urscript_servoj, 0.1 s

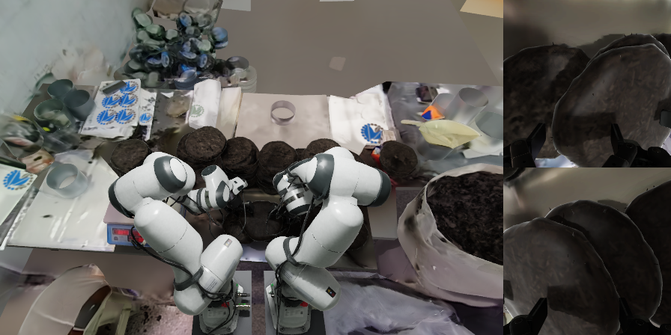R joints -44 24 36 -157 55 163 -51, 324 -108 118, -1 46 -89, -25 -86 -45, 79. L joints 54 36 -46 -152 14 162 6, 349 41 122, -18 -40 -90, -13 -90 43, 76. Camera -189 16 1408, 53 -1 -85, -1 -100 0
servoj([-0.7634, 0.4238, 0.6240, -2.7315, 0.9570, 2.8518, -0.8827]) # right
rq_move(29) # right
servoj([0.9435, 0.6287, -0.7989, -2.6485, 0.2402, 2.8210, 0.1099]) # left
rq_move(38) # left

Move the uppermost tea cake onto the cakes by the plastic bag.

servoj([-0.7519, 0.4846, 0.6338, -2.7082, 0.9752, 2.8964, -0.9134]) # right
rq_move(30) # right
servoj([0.8903, 0.6729, -0.7727, -2.6422, 0.2380, 2.8540, 0.0751]) # left
rq_move(37) # left
